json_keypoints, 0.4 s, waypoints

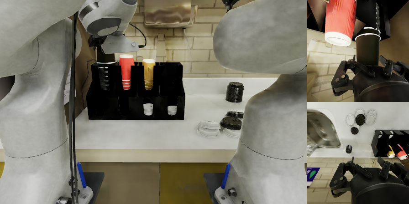R 354 -284 396, 50 2 -87, -2 100 0, 88. L 556 232 287, 75 44 -49, -52 85 -3, 87. Camera -324 -5 340, 94 1 -34, 1 -100 0
{"right": {"points": [293.5, -285.9, 499.9, 354.9, -337.8, 395.8, 352.3, -230.2, 396.3]}, "left": {"points": [465.4, 178.6, 345.6, 527.6, 277.4, 285.2, 583.6, 185.7, 288.4]}}

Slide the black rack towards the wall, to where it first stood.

{"left": {"points": [401.2, 138.1, 384.2, 462.6, 235.9, 321.5, 517.4, 143.5, 323.1]}}
